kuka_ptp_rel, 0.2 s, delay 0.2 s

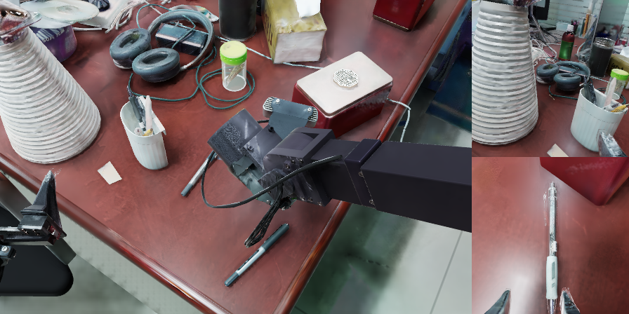R joints 48 105 68 -29 35 58, 341 -61 56, 64 -12 -76, -27 -96 -8, 34. L joints -2 2 2 1 3 -5, 241 280 153, 100 -8 -3, -7 -99 11, 88. Camera -23 -6 597, 57 2 -82, 3 -100 0

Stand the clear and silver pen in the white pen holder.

R: PTP_REL {A1 0.33, A2 0.86, A3 -1.65, A4 2.41, A5 1.56, A6 -0.80}
R: GRIP(34.9)
